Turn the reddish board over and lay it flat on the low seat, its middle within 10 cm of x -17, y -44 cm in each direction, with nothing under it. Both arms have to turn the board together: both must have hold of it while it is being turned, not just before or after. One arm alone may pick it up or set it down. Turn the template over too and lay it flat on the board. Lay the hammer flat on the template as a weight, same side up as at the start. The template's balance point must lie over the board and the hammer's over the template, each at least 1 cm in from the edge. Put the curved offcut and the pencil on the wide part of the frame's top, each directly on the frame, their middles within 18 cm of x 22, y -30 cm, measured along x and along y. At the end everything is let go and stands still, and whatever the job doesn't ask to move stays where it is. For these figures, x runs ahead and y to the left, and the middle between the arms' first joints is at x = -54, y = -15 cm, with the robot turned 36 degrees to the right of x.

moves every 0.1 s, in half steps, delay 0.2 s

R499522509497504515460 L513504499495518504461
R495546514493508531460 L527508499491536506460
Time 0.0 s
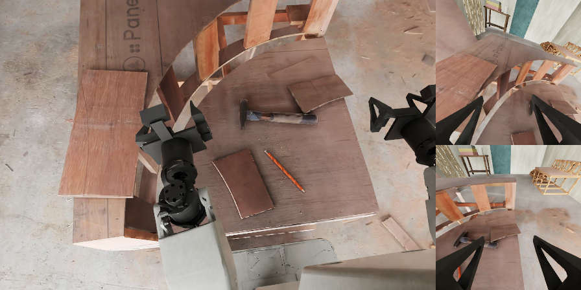C569 R607647338487537592599500514089e624637180 L484643322484532593592472526089e531637170

R495564521487512542460 L535512495486552512475e339506473
R490564525488512545478e461512529 L536514494484560516495e308500481
R489564526490514546493e477512530 L552518492480574518500e284490495
R497566525489514544500 L564524489476586520500e257480516
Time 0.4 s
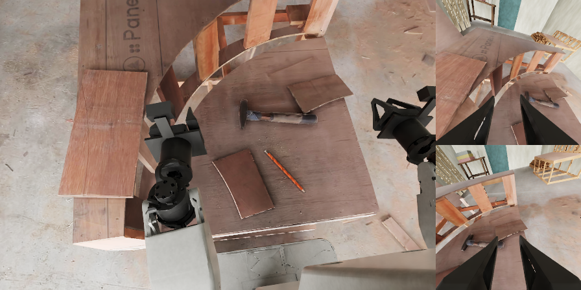C569 R606656341484540590597523507036e617638183 L489644321502537593597476508048e518638168

R499566526486512544500 L574532486474596523500e235466537
R494566525488514545500e479510534 L579538485473606528500e214452564
R487564525490512546500e496510534 L590546480473616532500e200436590
R491568523489510544500 L596558474470624535500e194422620
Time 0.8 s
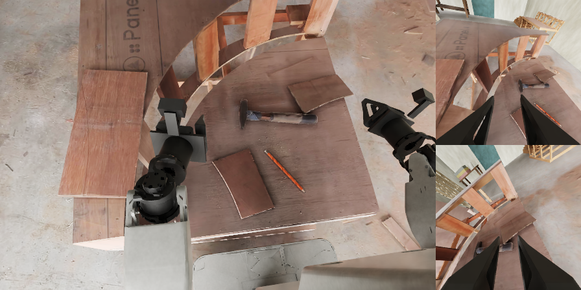C569 R606669347479541589585553495032e611641190 L496647321525544586597481482049e497637167

R506568526487514542500 L603572467470632543500e196410651
R496566527488514545500e497510539 L607582462471640548500e209402682
R477564526488512548500e511510537 L610596458474646555500e232400708
R488568524487510542500 L609610452475650560500e265402731
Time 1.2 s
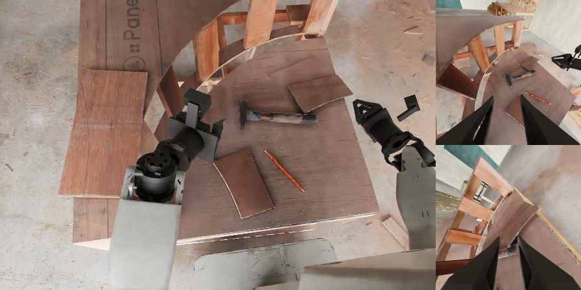C569 R606681352475541588563576483032e607643198 L509649321548550572587485452049e476634175

R513568526487514542500 L602620449480652564500e304410746
R502566526488514545500e505508545 L589624450483646566500e344420740
R485540514493508527500e527506521 L567622449484632562500e375428720
R487536508493504520500 L563628449488632562500e405436719
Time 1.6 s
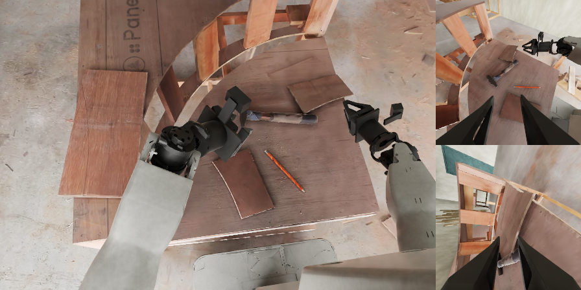C569 R605694358469538587533590472032e607644206 L525655320566558548563492423049e459631190

R514520505496506512500 L544620455490618559500e424444696
R514536508493508517500e525504517 L547624457495620560500e453454699
R494526501495502514500e534504507 L532610464495604555500e466460674
R498516499 L543620469500612556500e495470682
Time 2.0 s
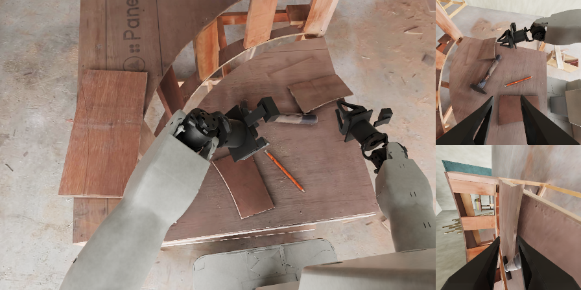C569 R603700361467536587516593468032e609645211 L537663317571567523533497406049e451628207

R515508496 L556628473505618555500e525480688
R511504495 L569638478510624556500e554490692
R505506493e533500491 L583644482514628554500e581498691
R503506492e538500490 L592644487519630550500e602504681
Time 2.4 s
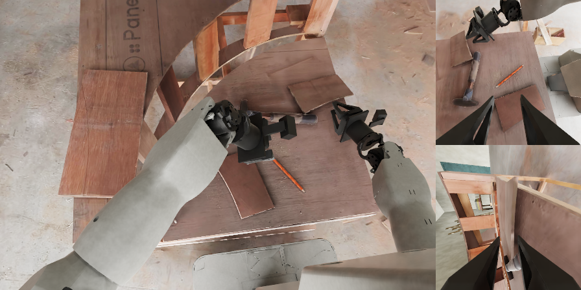C569 R602702361465536586513593466032e613646212 L544674312563577499498500400049e451626222

R507506493 L593644492521628547500e618506670
R512504496 L580622500520610541500e612504644
R496504495 L567596505517590531500e601502614
R491502496e522500496 L543552515512556518500e566498573
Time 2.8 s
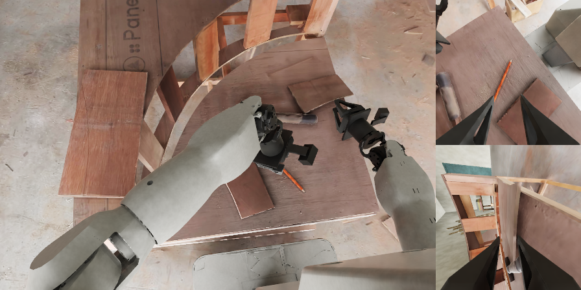C569 R604701363465536587513593467032e616646213 L557693308542588478450502413049e461628240

Re521500498 L521512519507520507500e529496535
R506500499 L496494517
R510500502 L484502506
L486502502
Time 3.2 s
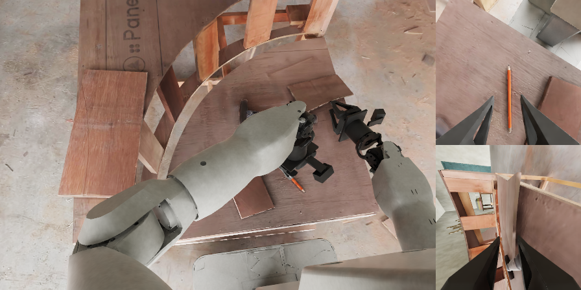C569 R601702362464536586513593467032e618646212 L567702308525593473424501435049e473629253

R496500499 L489502502
R496500499 L492500501
L496500502
hold
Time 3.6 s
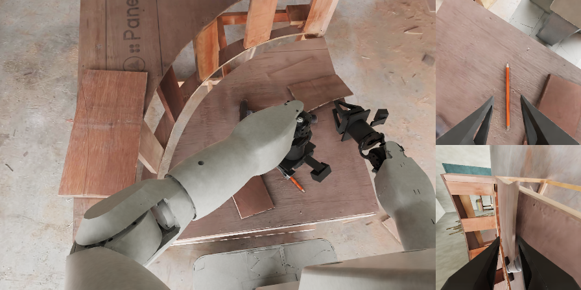C569 R602702362465536587513593467032e619646212 L565702308525593473425501434049e472628253

hold
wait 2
R499502504 L500506500
R498506506 L500512500
R497506508 L502512501
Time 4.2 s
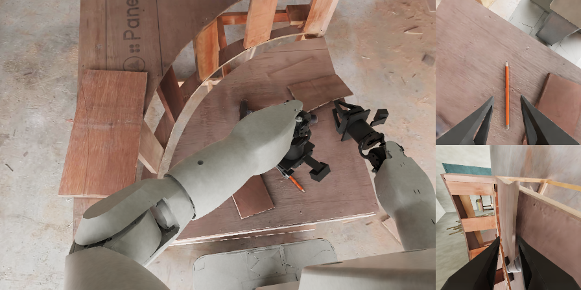C569 R602702362465536587513593467032e619646212 L565702308524593473425500434049e472628253

R497508508 L503512502
R498506510 L504514501
R498502513e515500513 L507514500
R497502515e519500515 L507512500
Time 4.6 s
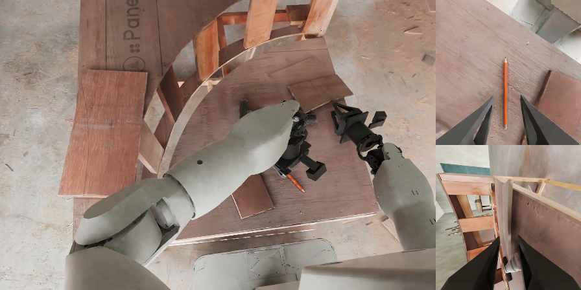C569 R602704361465537586513593466032e619646213 L563705309524593473425500433049e472628253

R501506513 L507512500
R504504512 L506512499
R499502512 L504512498
R498504513 L506514499
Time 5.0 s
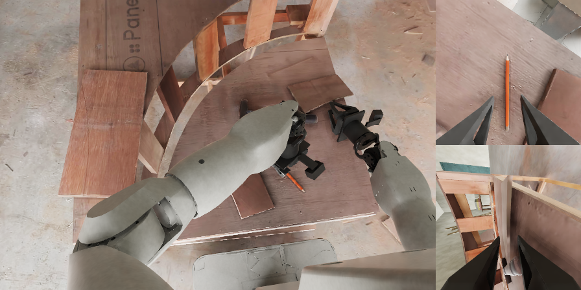C569 R601706363465537586513593466032e621646215 L563706311524593474426500433049e473628253

R499504512 L506510499
R499500509 L507512497
R501498506 L507514497
R502498504 L505512496
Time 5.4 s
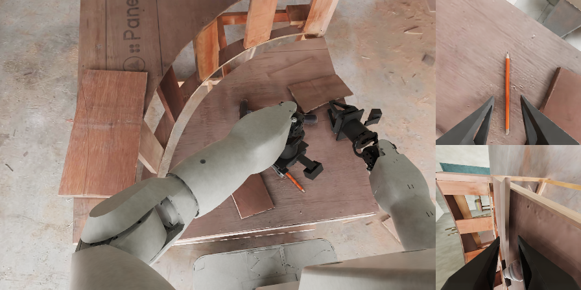C569 R601707365465536586513593466032e621646217 L563708311524594474426500433049e474629253

R500498503 L506512495
R499496504e513500502 L507514497
Re513500502 L505512496
L506512495
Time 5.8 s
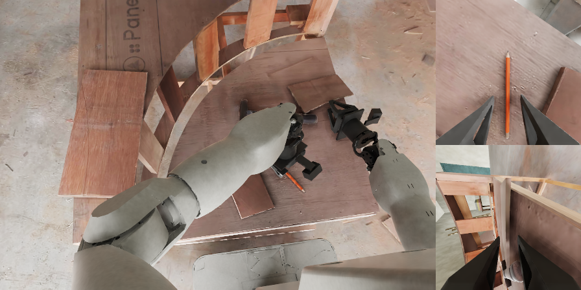C569 R601707365465536586513593466032e621646217 L563711311524594474426500433049e474629253

L506514495
L505514496
R500500500 L500500500
hold
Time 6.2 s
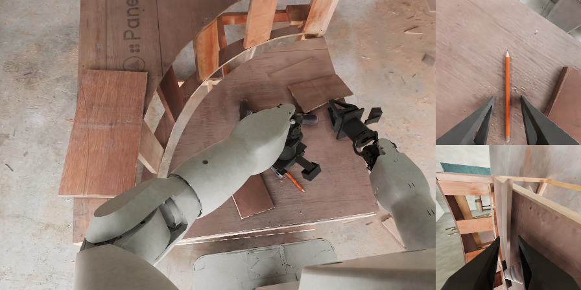C569 R601706365465536587513593466032e622646217 L563712311524593473425500434049e475629253

hold
hold
R496502512
R490502525
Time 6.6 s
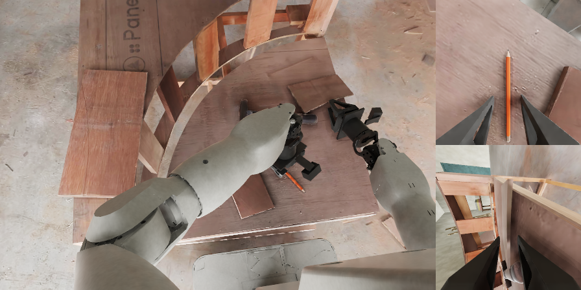C569 R601706365465536587513593466032e622646218 L563712312524593474425501434049e475629253

R486500534
R484496537
R490498522500502500467 L501502498499500502460
R494498508500500500467 L501502498499500502460
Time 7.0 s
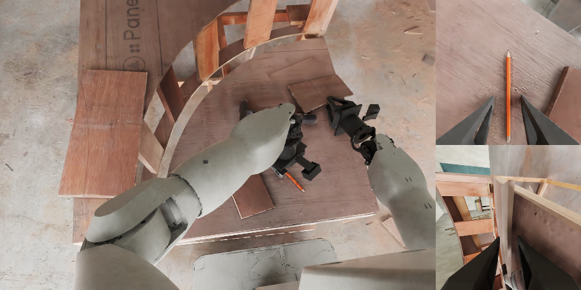C569 R600707370465536586513593466032e622646221 L563712312524593474425501434049e475629253

R497500500500500500483 L498500496499502502465
R498506496497500498493 L496502499499502502485
R498506496498500499493 L496502499499500502493
R498508496498500499493 L496502499499500502493
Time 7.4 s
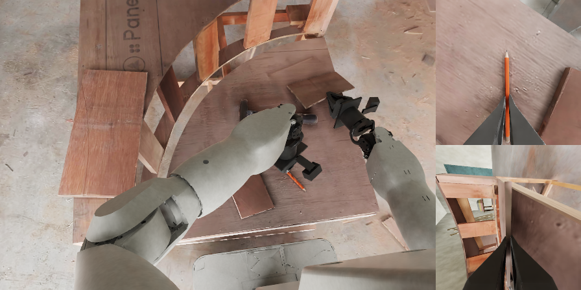C569 R600704374466534588512594468008e621646225 L564712312525593474425501434007e475629253

R496506495 L497502500500500500493
R498498496 L498500499
R498488496
R500490497
R501494498
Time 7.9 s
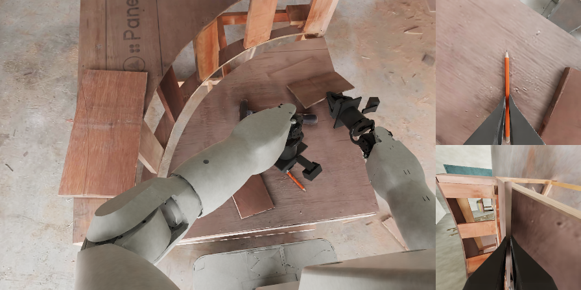C569 R600704374466535587513594467008e621646224 L564712312524593474425501434007e475629254

R500494500
R500494500
R500496500
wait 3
R499476502 L500478500
R500454500 L500456500
R494416501 L493422507
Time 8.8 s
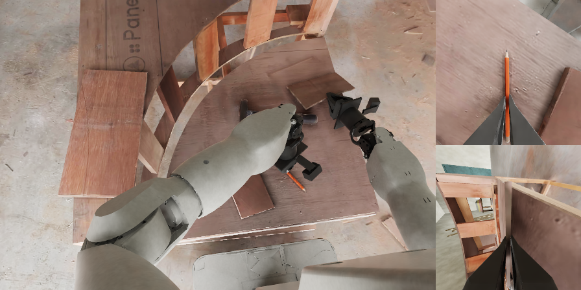C569 R600704373466536587513593466008e621646223 L564711311524593474425501434007e475629253

R492388504504498501493 L485398511503496500493
R471372504508490503493 L464384524507488497493
R452376498508486506493 L444380534511482498493
R437382495509482504493 L419396536513476499493
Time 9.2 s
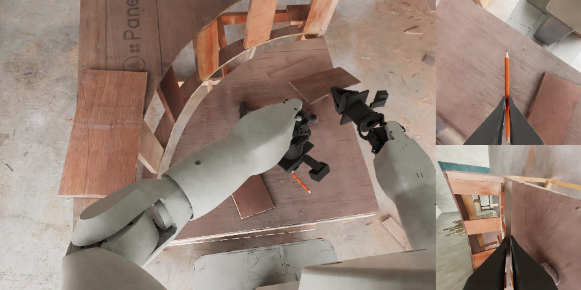C569 R598690371465538585515592465008e621646218 L563698308524593473426500433007e469627252

R422386492511480505493 L407410532514472498493
R415390492510478507493 L398416534514470498493
R420392493508478506493 L395420534516468499493
R416394502509478504493 L399422529514468498493
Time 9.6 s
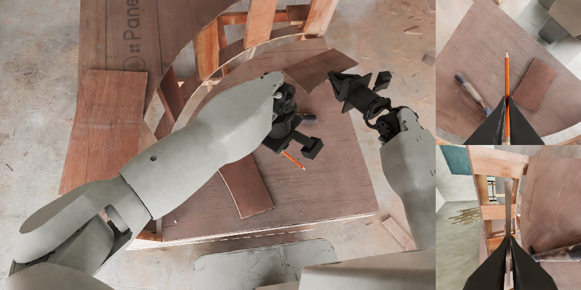C569 R585669369453534581517594471008e621646216 L548676316529595486439508422007e454620249

R408394509511478505493 L402422529514468498493
R399406519508478506493 L399422532514468498493
R393416528507478505493 L399422532514470498493
R388430541506478502493e476496586 L396430537511470498493
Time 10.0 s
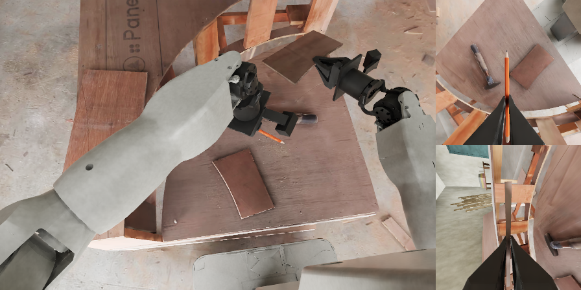C569 R567652368439530574519595476008e618646221 L529660323533594503458517411007e439611241

R386442547504480501493e475492595 L393436542511472498493
R388456556503482500493 L391448551508474499493
R390470560500484500493 L388456556506474499493
R386472562500484500493 L391470565502476497493
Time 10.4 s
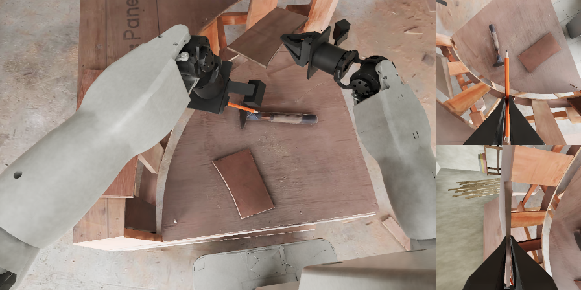C569 R543641373429529564522596481008e613645236 L509646331533593517477525406007e429603234

R382468561501484498493e462468607 L390476570501478496493
R380468560501484498493e464462611 L392484578501482496493
R385466566501484498493 L392486581498482496493e509500526
R387466570500484500493 L393486584498482496493e514504536
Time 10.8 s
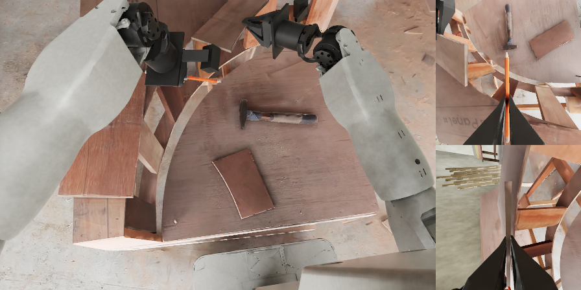C569 R520641383422533554527595482008e604640254 L488642343532592522493526404007e425598233

R380468567500482500493 L402486585500484493493
R389484554502486501493e458438598 L407490581497486493493
R403500544502490501493e470442584 L405492580497484493493
R442512538 L431506564501488496493
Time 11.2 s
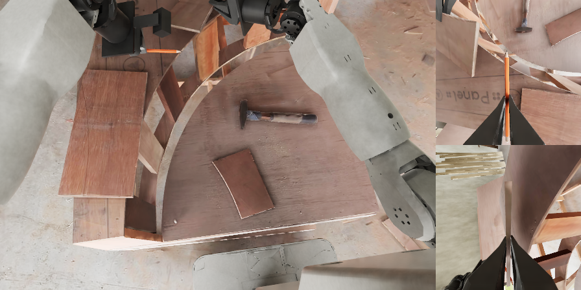C569 R500639394418534545530594484008e595631272 L465641358532592524505523403007e426597239

R478518536 L459524545501492496493
R489502519 L483532525
R497496508e518492520 L498540513
R501494506e521496515 L504524505
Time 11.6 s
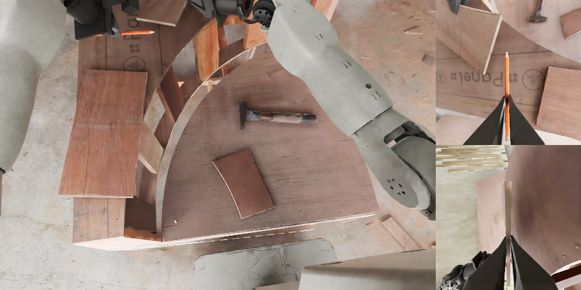C569 R488641399416534542530594485008e590624282 L451643369533591525513522403007e429597246

R505494506 L504504505
R514482522 L500494507
R505484513 L498494506
R499492504 L500494507
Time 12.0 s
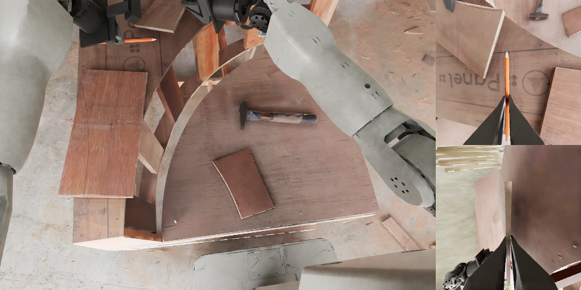C569 R487644398416535541531594484008e592624283 L452648368533591524513521403007e431599247

R500496500 L499496504
hold
hold
hold
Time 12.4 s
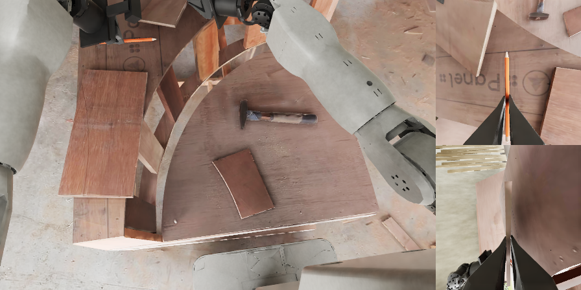C569 R488642399416534542530594485008e592623284 L452648369533591524513521403007e431599247

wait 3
R500512500 L500512500
R498524499 L500526500
R500530500 L500528500
R502534501e512496511 L501522498
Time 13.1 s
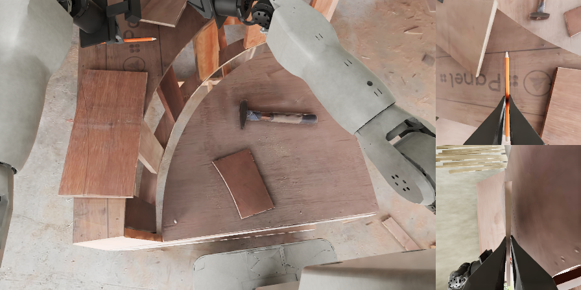C569 R488642399415532542529595485008e592623284 L452649369533591525513522403007e431599247

R502518501501500498536e514496512 L501514498500500500525
R507506505501500498536 L500508497499500502525
R507502505500500497528 L501502498499500502520
R503500502500500497508
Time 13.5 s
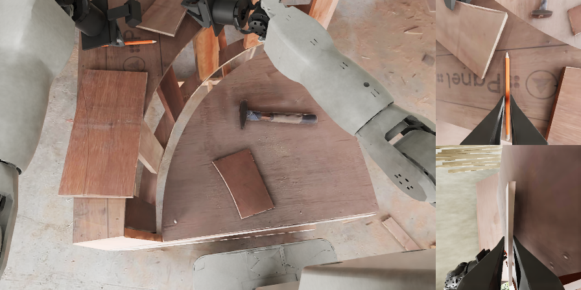C569 R487648398416533542529594485025e594623285 L452652370533591526513523404020e432600247

hold
hold
hold
R500504503495500489500 L500476500
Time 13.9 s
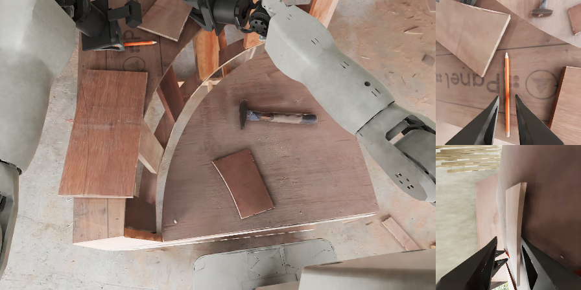C569 R488648399416533542530594485042e594623285 L452652370533591526513523404030e432600247

R498506503489500478500 L500452500
R495500504487500474500 L494424481509492494500
R495500504488500475500 L485406465518482488500
R509496491494500488500e516496511 L469434454518478488511
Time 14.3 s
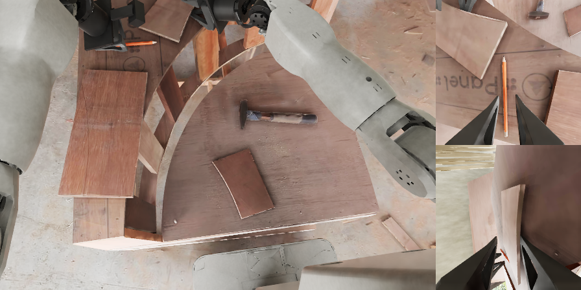C569 R489649399420544540540590481042e593622287 L454648369534591525514522403030e431600245

R510496490e527504507 L473490444511482491511
R512502496 L489514443509484491507
R513508506 L503514458505490493500
R520506492 L496506463506492495500
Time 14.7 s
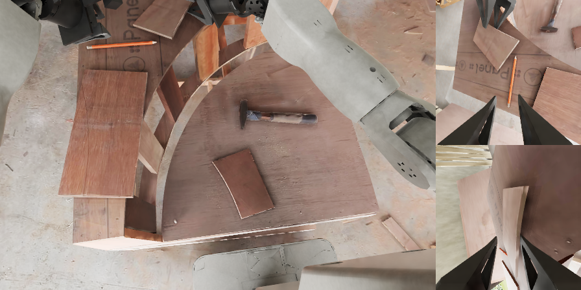C569 R488646398423551538546586478042e594620289 L448633363536583544530534411040e423596232

R515504489 L490494469511488491500
R513506495e525504503 L484484464513484492500
R505510496e519498508 L488496462509486494500
R527498490 L494508459506488492500e496500443
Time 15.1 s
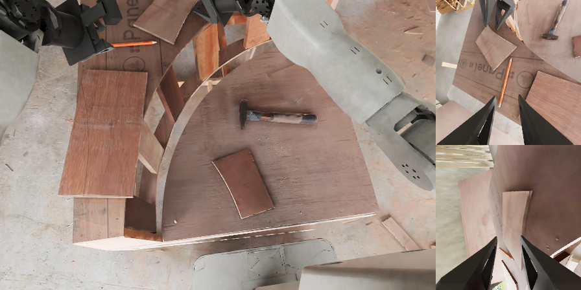C569 R490645398423551539546586478042e597621289 L449633358537576553539539417041e421596220

R525492493 L496510461507490490500e500504444
R516496499 L498508462508488489500
R506510499 L498504462507488490500
R501508496 L499506467505492493500
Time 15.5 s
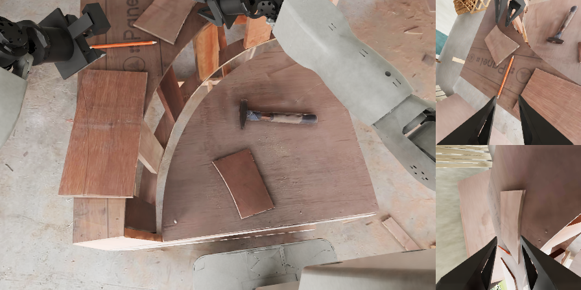C569 R494644397423551539546586478042e601622289 L446631351536570562549542424041e419595209

R521494488 L497506469505492493500
R520490489 L496500471509488491500
R515500493 L497494469510488490500
R507506500 L499506460508488489500
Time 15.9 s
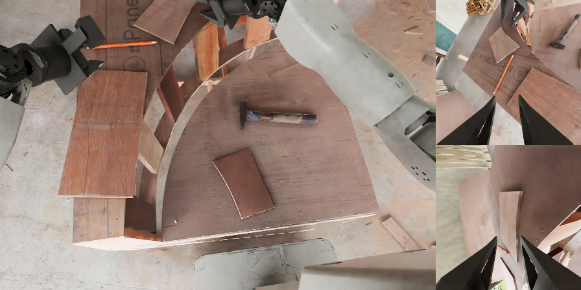C569 R495644396424552539547586478042e602622288 L445631346534564568557544430041e420595200

L500510468506492492500
R536476484e541512490 L504512463503490485500
R534476482e541512490 L498504457505484479500
R528490495 L490498454508482479500
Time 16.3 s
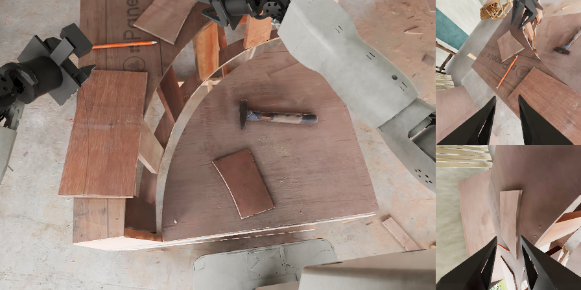C569 R496643395424552538547586478042e604623287 L443629341532558575565544438041e422597190

R545484485500500500500 L497510442507482473500
R533476481 L493508434507478469500
R557480460504496508508 L493512422501476457500
R550502474502500504508 L494516432497480459500
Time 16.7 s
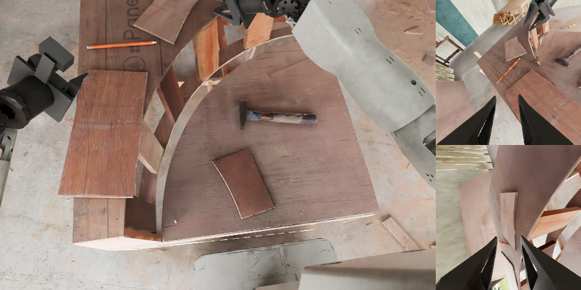C569 R503638392423551538546586478042e611626285 L440626332530547583579537450041e430603179

R574504457501498506500 L491514435495480458500
R551510472 L493508444496484463500
R557494450506496509500e547530440 L490508430490482444500
R587506439505496511500e563538417 L485514414484480425500
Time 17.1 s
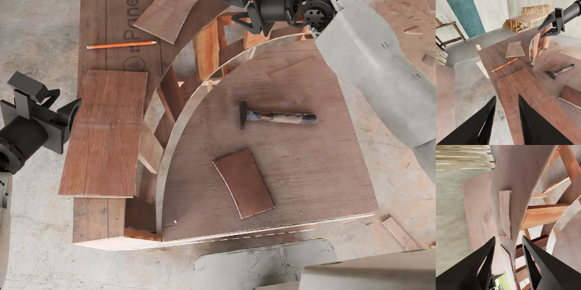C569 R514636385421547538543588480049e622630279 L438629319530539587592511463041e444610165

R606496418507494517500e587538397 L483520403484478415500
R620518408504494515500e600532389 L484526401482480417500
R625522409502494514500e603522387 L482526404482480417500
R621514407506492516500e605512388 L480522406482480417500
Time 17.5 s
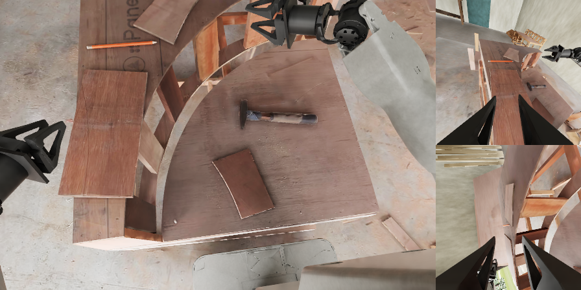C569 R528633375415537538535593486049e633636266 L435628303537530588589461476041e458616156

R619506403507492517500e608500390 L480526410482480417500
R621508404507492515500e612488393 L481538416481482419500e556498461
R620510398504488515500e619474400 L482556431482484424500e509468452
R618508397504484515500e626458410 L484572440482488429500
